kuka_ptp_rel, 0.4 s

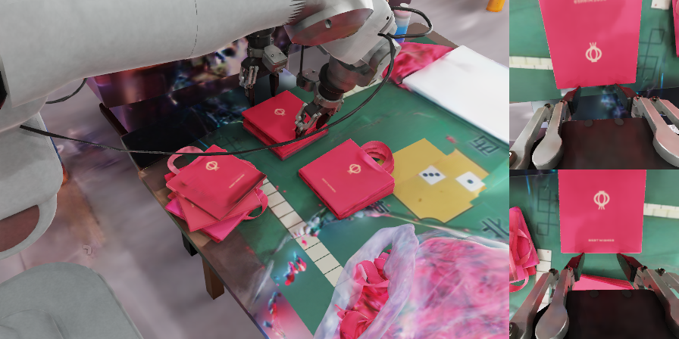R joints 20 86 -108 40 65 -8 -50, 579 0 55, -4 28 -96, 100 6 -3, 62. L joints -27 -75 116 -54 -64 13 44, 568 157 52, -3 -12 -99, -100 -6 3, 61. Camera 20 -568 778, 40 55 -73, 81 -59 0

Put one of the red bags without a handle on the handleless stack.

R: PTP_REL {A1 -2.05, A2 -0.42, A3 2.13, A4 -1.90, A5 -2.43, A6 0.45, A7 -0.57}
R: GRIP(60.6)
L: PTP_REL {A1 2.36, A2 1.24, A3 -2.99, A4 1.48, A5 3.45, A6 0.24, A7 0.60}
L: GRIP(60.9)
